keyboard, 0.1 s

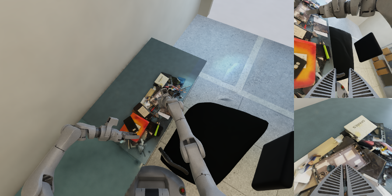R 89 1245 710, -17 78 60, 96 0 28, 5. L -84 1094 353, 83 55 10, 51 -67 -54, 31. Camera 1279, -1 87 50, 100 1 0

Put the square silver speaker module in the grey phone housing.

R> f1 x2
